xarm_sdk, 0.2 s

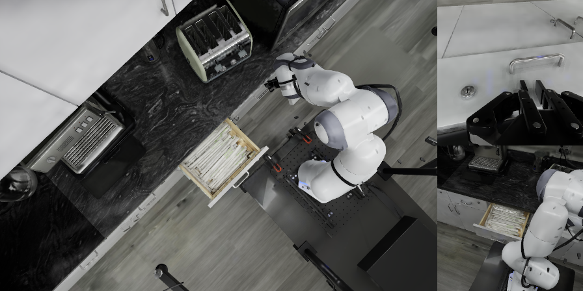R 480 -172 -72, 45 18 -88, -1 98 20, 20. Camera 342 318 1239, 7 -6 -100, -70 -72 0
arm.set_servo_cartesian([480.1, -172.3, -72.1, 167.2, 26.1, 175.0])
arm.set_gripper_position(194)

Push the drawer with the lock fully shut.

arm.set_servo_cartesian([496.3, -172.8, -69.5, 166.1, 27.1, 174.8])
arm.set_gripper_position(189)
